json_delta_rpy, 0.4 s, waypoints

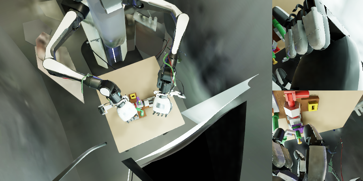R 480 -59 126, -27 68 -68, -96 -15 24, 40, tips 42 106 67, 46 41 73, 22 75 5, 35 74 -9, 46 75 -28. L 531 118 104, -38 -23 -90, 82 -53 -21, 36, tips 38 -104 73, 39 -43 75, 22 -73 14, 36 -74 -2, 51 -73 -16. Camera 766 -135 1452, -26 10 -96, 37 93 0

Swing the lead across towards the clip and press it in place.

{"right": {"position": {"x": -18.6, "y": 11.4, "z": -1.1}, "rotation": {"roll": -0.4, "pitch": 0.1, "yaw": 0.2}, "grip": 0.49, "thumb": {"thumb_x": 0.1, "thumb_y": -0.6, "thumb_z": -0.1}, "index": {"index_x": 0.0, "index_y": 0.6, "index_z": -0.1}}, "left": {"position": {"x": 0.0, "y": -0.2, "z": 0.0}, "rotation": {"roll": 0.0, "pitch": 0.0, "yaw": -0.1}, "grip": 0.43, "thumb": {"thumb_x": 0.1, "thumb_y": 0.5, "thumb_z": -0.1}, "index": {"index_x": 0.0, "index_y": -0.7, "index_z": -0.2}, "middle": {"middle_x": -0.1, "middle_y": 0.0, "middle_z": -0.1}}}
